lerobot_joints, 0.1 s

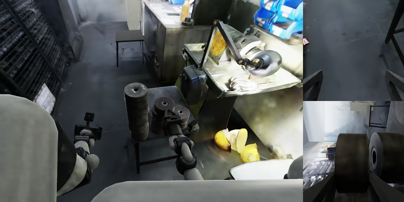R joints 32 5 -18 -115 77 -3 -4, 524 -48 207, 99 17 -1, -1 -1 -100, 41. L joints -12 4 26 -41 -23 -1 -15, 577 361 -1, 75 10 -66, -2 -98 -18, 89. Torso joints 553. Base. Camera 64 58 723, 72 -5 -69, -3 -100 4
{"right_j1.pos": 32.5, "right_j2.pos": 5.2, "right_j3.pos": -18.0, "right_j4.pos": -115.3, "right_j5.pos": 77.0, "right_j6.pos": -2.9, "right_j7.pos": -4.3, "right_grip.pos": 45, "left_j1.pos": -11.5, "left_j2.pos": 3.6, "left_j3.pos": 26.2, "left_j4.pos": -41.0, "left_j5.pos": -23.1, "left_j6.pos": -1.2, "left_j7.pos": -14.8, "left_grip.pos": 99, "t1.pos": 553.3, "forward.pos": 0.0, "left.pos": 0.0, "turn_left.pos": 0.0}

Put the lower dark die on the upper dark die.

{"right_j1.pos": 33.5, "right_j2.pos": 7.5, "right_j3.pos": -16.6, "right_j4.pos": -121.1, "right_j5.pos": 79.2, "right_j6.pos": -0.7, "right_j7.pos": -2.3, "right_grip.pos": 30, "left_j1.pos": -11.5, "left_j2.pos": 3.6, "left_j3.pos": 26.2, "left_j4.pos": -41.0, "left_j5.pos": -23.1, "left_j6.pos": -1.2, "left_j7.pos": -14.8, "left_grip.pos": 99, "t1.pos": 553.3, "forward.pos": 0.0, "left.pos": 0.0, "turn_left.pos": 0.0}
